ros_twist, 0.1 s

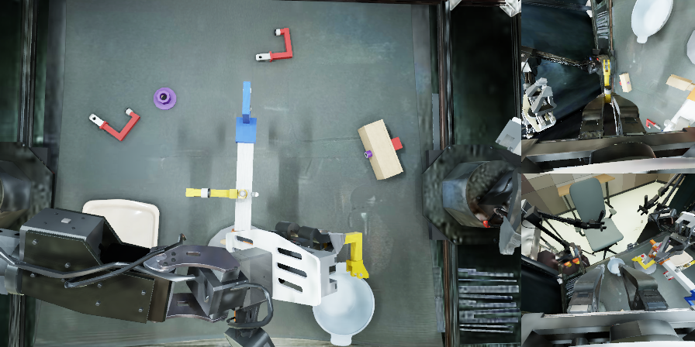R -55 -274 386, -84 30 -46, 39 91 -11, 27. L -56 -112 288, 5 -82 -57, 6 58 -81, 10. Camera -3 -2 699, 7 -5 -100, 0 -100 5

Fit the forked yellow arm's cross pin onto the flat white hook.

right_twist: {linear: {x: 0.029, y: 0.035, z: -0.063}, angular: {x: -0.61, y: 0.41, z: -0.03}}
right_gripper: {position: 0.028}
left_twist: {linear: {x: 0.002, y: 0.000, z: 0.005}, angular: {x: 0.00, y: 0.00, z: 0.00}}
left_gripper: {position: 0.000}
